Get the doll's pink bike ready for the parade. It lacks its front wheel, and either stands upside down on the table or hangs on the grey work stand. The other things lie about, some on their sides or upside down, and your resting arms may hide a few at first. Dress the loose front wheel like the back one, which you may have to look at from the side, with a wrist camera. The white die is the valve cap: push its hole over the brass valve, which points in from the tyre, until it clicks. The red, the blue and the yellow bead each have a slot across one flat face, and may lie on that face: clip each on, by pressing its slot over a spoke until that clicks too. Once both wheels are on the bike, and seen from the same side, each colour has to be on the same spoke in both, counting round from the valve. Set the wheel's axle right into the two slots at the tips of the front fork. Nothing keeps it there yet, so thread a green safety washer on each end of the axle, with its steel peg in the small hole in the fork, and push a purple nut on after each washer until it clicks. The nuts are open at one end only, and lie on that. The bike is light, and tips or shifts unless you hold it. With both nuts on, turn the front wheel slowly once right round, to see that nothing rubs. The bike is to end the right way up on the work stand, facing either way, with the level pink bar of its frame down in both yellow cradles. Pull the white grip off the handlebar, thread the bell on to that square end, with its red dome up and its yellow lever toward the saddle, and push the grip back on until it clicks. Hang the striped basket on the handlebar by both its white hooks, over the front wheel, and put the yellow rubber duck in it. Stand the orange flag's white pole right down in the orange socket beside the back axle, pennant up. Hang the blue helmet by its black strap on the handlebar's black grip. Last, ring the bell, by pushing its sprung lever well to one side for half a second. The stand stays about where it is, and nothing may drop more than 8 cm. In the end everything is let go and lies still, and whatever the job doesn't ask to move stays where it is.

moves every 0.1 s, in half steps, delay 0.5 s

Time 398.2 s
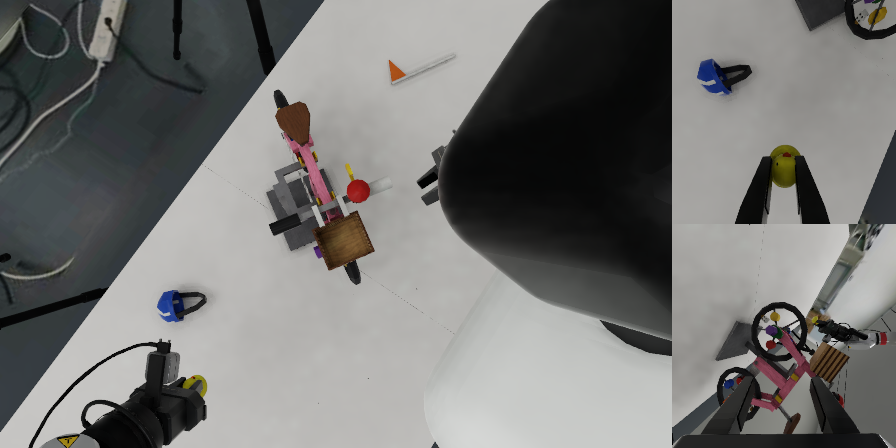C580 R542683293424546454495426433057e586599356 L444690211529587539596473489022e464585169

R518548613544472473500 L570438569491512501490
R509542600537476476500 L565446565493512504490
R506536588528478477500 L558454558493508507490
R503532580522480478500 L552462552494506509490e492494527
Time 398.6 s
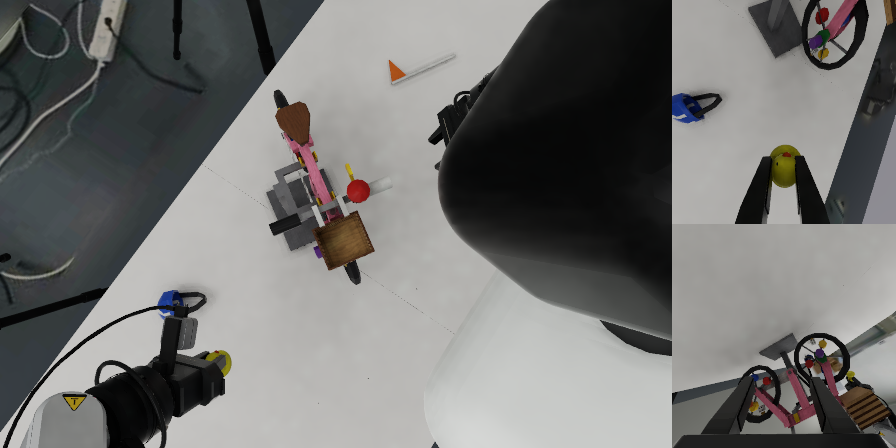C580 R550695314444576466507464407057e587587357 L458676223542584533591460487022e464578170

R502530575519484482500 L548464550495508511490e491498530
R497528572517486482500 L548470547499506513490
R495526571514486481500 L549472549500504514490
R486524569511488483500 L549474551501502516490
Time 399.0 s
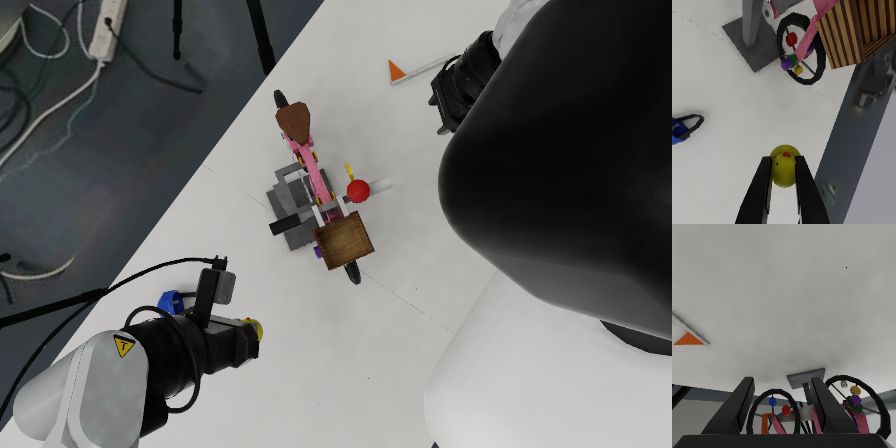C580 R554705337467593483523491403057e577584356 L473663237542587524591460486022e462574176

R491526566509490484500 L550476553502502518490
R490522564508492487500 L552480552505502518490
R491520562507492486500 L552484552508502519490
R490518550505494489500 L551490550511500519490
